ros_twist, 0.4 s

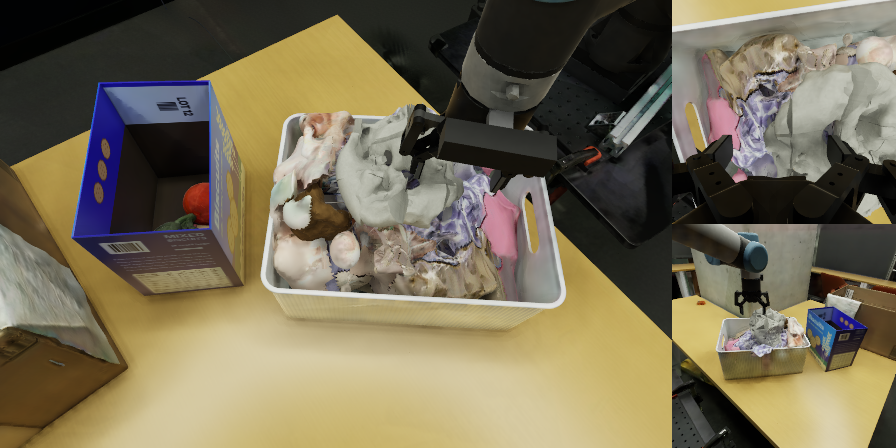R 596 25 246, 2 -2 -100, 59 -81 3, 85. Camera 893 143 686, -30 -34 -89, -74 67 -1

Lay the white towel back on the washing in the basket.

twist: {linear: {x: 0.000, y: 0.000, z: 0.061}, angular: {x: 0.00, y: 0.00, z: 0.00}}
gripper: {position: 0.085}
